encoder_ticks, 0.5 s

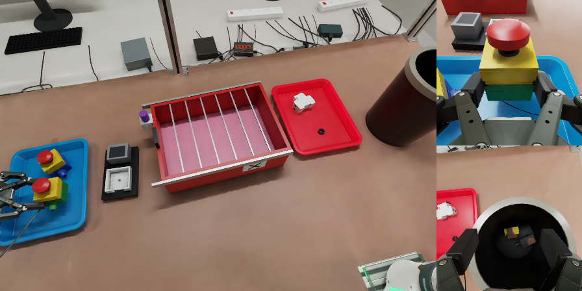R joints -115 72 114 -126 -74 110 25, 543 -770 359, 50 -6 -86, -11 -99 0, 82. L joints 41 30 -20 -126 -52 114 150, 478 474 83, 1 -88 -48, -100 -1 0, 63. Camera 143 -7 790, 47 -10 -88, -22 -98 -1
736,2871,3347,614,1205,3297,2333,82,2512,2386,1818,609,1451,3350,3754,63

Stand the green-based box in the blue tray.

736,2871,3347,614,1205,3297,2333,83,2561,2470,1814,663,1491,3323,3772,22
